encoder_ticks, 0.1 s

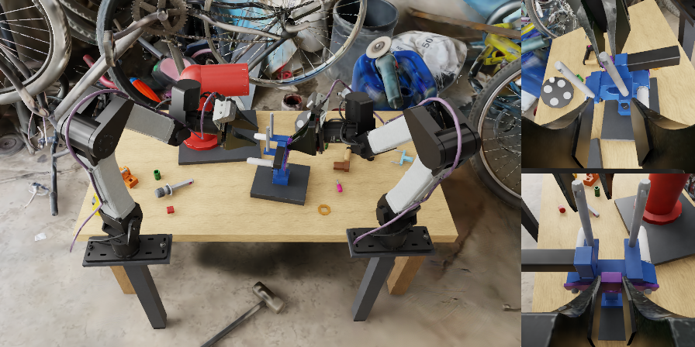R joints 20 78 23 37 -55 -15, 247 -96 584, 23 96 -18, 97 -24 -1, 22. L joints -32 90 39 35 62 35, 243 11 618, -9 -99 -13, -93 13 -34, 41. Camera -578 26 1402, 66 -3 -75, -4 -100 0
2280,2932,2305,2466,1427,1883,22,1679,3067,2487,2445,2751,2441,41

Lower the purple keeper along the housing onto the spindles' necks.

2281,2943,2301,2483,1430,1879,34,1679,3067,2487,2445,2751,2441,41
